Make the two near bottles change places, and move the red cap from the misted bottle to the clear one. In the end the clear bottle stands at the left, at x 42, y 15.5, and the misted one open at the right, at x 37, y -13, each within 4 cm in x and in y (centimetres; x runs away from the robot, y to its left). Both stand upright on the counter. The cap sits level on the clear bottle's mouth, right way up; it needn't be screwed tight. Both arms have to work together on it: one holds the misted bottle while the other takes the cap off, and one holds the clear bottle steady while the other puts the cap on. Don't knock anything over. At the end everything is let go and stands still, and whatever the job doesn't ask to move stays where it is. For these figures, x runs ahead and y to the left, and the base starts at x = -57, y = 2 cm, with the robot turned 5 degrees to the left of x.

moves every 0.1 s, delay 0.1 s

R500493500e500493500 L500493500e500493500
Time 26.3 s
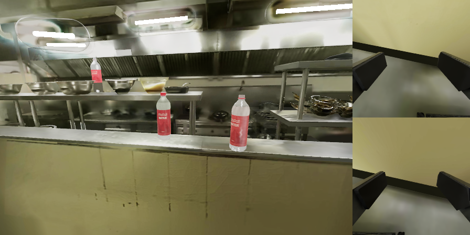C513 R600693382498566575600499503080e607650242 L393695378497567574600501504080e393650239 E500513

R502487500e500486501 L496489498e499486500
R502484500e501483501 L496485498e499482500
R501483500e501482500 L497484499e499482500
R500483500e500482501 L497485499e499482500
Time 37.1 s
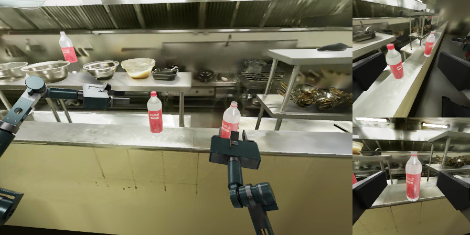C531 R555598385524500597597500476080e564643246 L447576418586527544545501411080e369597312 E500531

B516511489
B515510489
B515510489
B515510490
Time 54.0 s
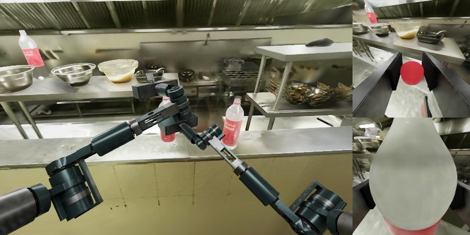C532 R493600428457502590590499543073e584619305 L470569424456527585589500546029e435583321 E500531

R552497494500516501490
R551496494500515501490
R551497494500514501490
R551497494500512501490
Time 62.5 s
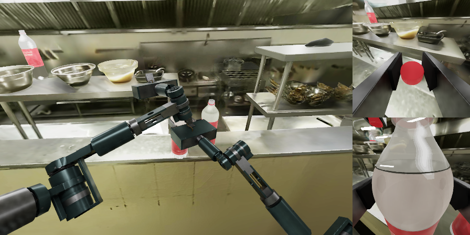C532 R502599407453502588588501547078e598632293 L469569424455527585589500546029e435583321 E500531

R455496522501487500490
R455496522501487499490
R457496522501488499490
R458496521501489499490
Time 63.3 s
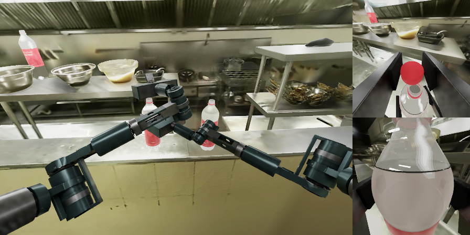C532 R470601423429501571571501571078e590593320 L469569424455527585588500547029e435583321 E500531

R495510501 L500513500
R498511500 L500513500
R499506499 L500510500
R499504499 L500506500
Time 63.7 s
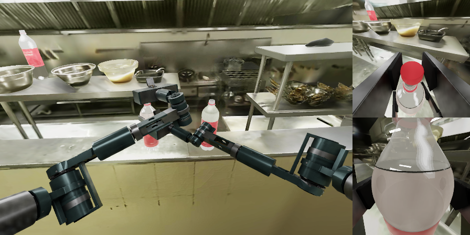C532 R468603424429500570570499571078e586592319 L469574424455527585588499547029e435586320 E500531

R499502500 L500503500
hold
hold
hold
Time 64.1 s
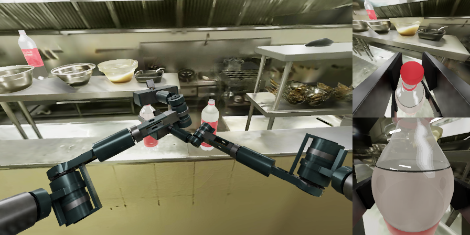C532 R467603424429500570570500571078e586592319 L469575424455527585588499547029e435586320 E500531

hold
L499501500
L499503501
L498506502500500501490
L497508502
L497509502
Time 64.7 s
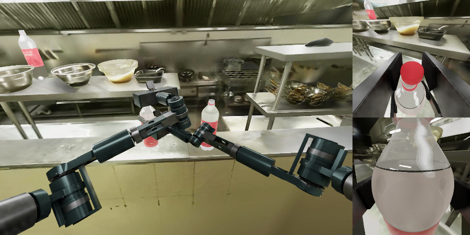C532 R467603424429500570570500571078e586592319 L469577424455526585588500547029e434587320 E500531

L497509501
L498509500
L499509500
L500508500
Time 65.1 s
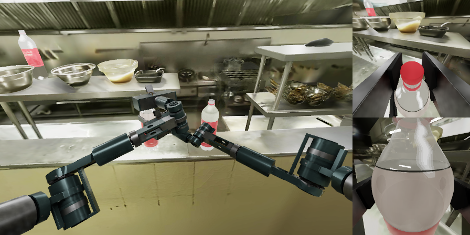C532 R467603424429500570570500571078e586592319 L468581425454526585588500547029e433590320 E500531

L500508500
L500505500
L499504500
L500503500
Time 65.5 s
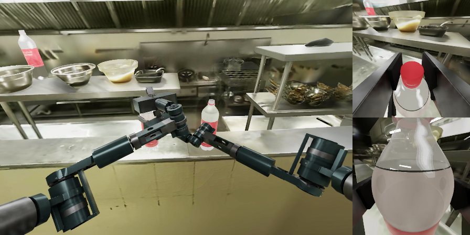C532 R467603424429500570570500571078e586592319 L468582425455525585588500547029e433591319 E500531

hold
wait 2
L500502500499504500490
L501502501499507500490
L501503501499514500490
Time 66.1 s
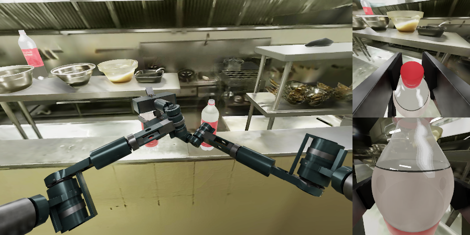C532 R467603424429500570570500571078e586592319 L468582425458525587590499544029e429593320 E500531

L502503500499520499490
L500504501500521499490
L500503501500522500490
L499503500499523500490
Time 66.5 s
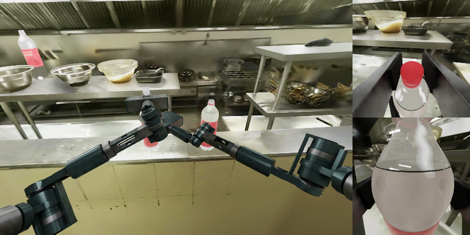C532 R468603424429500570570501571078e586592319 L470582425486525596599500514029e413602319 E500531

L499503500500523500490e460520489
L499503499500523500490e463517488
L499505499499522500490
L499502499500522500490
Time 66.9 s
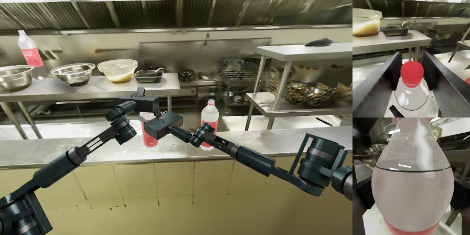C532 R467603424429500570570501571078e586592319 L471582425522525594597500477029e394608316 E500531

L499502499500522500490
L498502499499522500490
L498501499499523501490
L498501500500522501490
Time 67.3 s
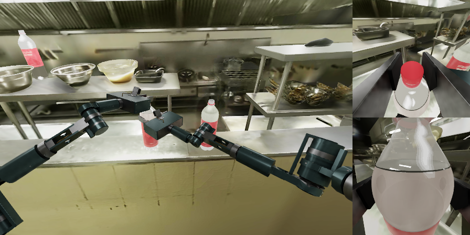C532 R467603424429500570570500571078e586592319 L472582424555525580582500443029e375601315 E500531

L498501499500522500490e473459503
L498501499500522500490e492475504
L500500499500524500490
L501498498500525500490
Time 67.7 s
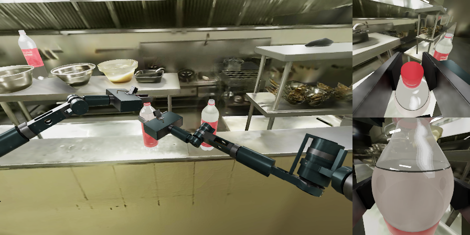C532 R467603424429500570570500571078e586592319 L473582424577525558560501420029e367587316 E500531

L503496496501526498490e539500515
L502497498500518498490e533497513
L501499501500509499490
L501499500500504500490
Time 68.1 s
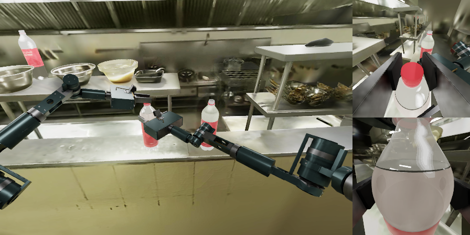C532 R467603424429500570570500571078e586592319 L474583423591525532533501406029e378586321 E500531

hold
hold
hold
hold
R500500500500500500514 L500502500500500500528
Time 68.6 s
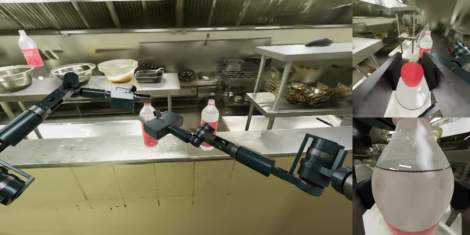C532 R467603424429500570570500571078e586592319 L474583423592526530531500405029e380585322 E500531

L500501500500500500528
L499501499500500500510
hold
hold
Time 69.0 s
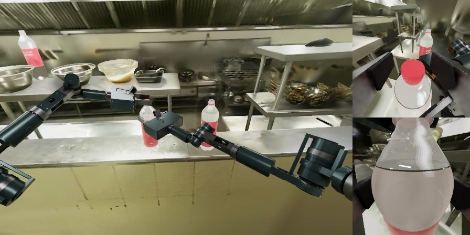C532 R467603424429500570570500571081e586592319 L474584423592526530531500405056e380585322 E500531

hold
R500495500 L497497499
R500491499 L493495498
R501483498 L486491496
R502477498501499500500 L481488494
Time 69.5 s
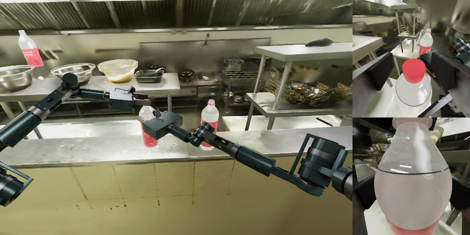C532 R467602423429501570570501571081e587592319 L472584422591527530531500405056e379585321 E500531

R509480491 L478486493e490503495
R515485485 L477485493e491504495
R522493481 L478485494
R527498477 L479486494
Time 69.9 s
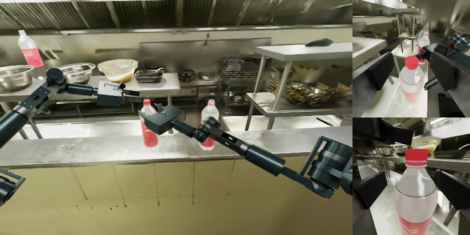C532 R471593418428500569569500572081e595596319 L463578419592527530531500405056e374586319 E500531

R527501478 L484490495
R524501480 L489494497
R517501485 L495497499e503504500
R511500491 Le506505501
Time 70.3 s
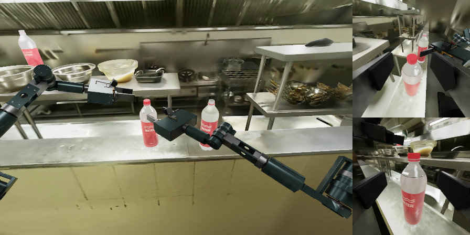C532 R481593409428499569569500572081e606607314 L456574417591527531532500405056e370585318 E500531

R505500496
hold
hold
hold
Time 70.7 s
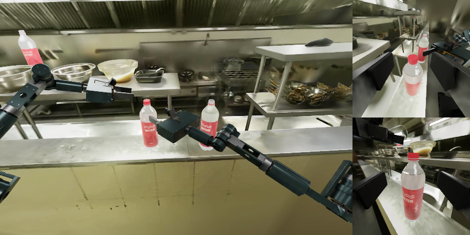C532 R483593407428499569569500572081e609609313 L456574418591527531532500405056e371586318 E500531

hold
hold
hold
hold
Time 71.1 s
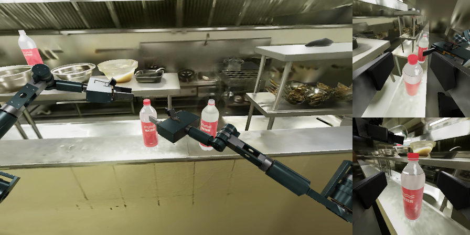C532 R483593407428499569569500572081e609609313 L456574417591527531532500405056e371586318 E500531

hold
hold
hold
hold
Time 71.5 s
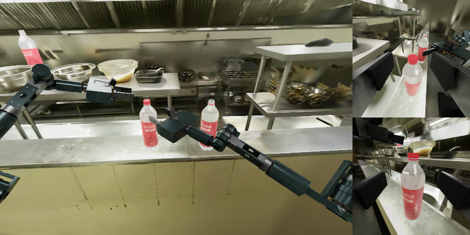C532 R483593407428499569569500572081e609609313 L456574417591527531532500405056e371586318 E500531

hold
hold
hold
hold
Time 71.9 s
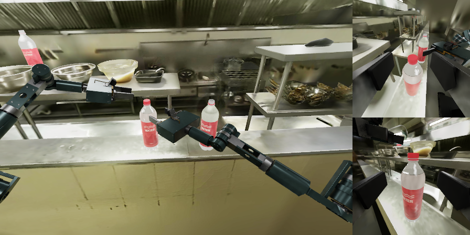C532 R483593407428499569569500572081e609609313 L456574417591527531532500405056e371586318 E500531

done
